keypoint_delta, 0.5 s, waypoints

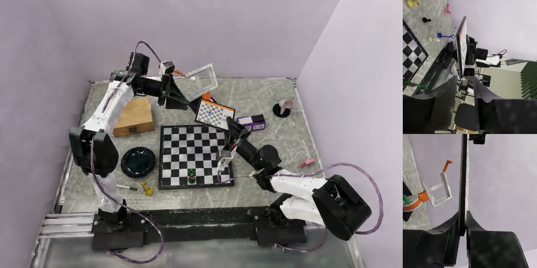R 110 685 467, -73 -22 65, 22 -97 -7, 7. L -46 631 510, 96 27 -2, 26 -96 -9, 26. Camera 953, 2 86 52, 100 -2 0

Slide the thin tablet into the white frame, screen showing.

R497497502505485503504499503 L500500500501495500499504500
